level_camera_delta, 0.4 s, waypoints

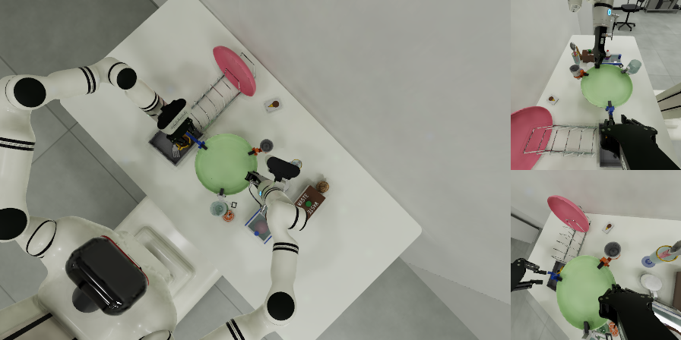R 15 1232 74, -24 90 36, 88 36 -32, 4. L -186 1192 185, 37 87 -33, -65 -1 -76, 24. Camera 1354, 1 100 7, 100 -1 0

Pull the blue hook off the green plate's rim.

R500500500500500500496 L516493496500496502501
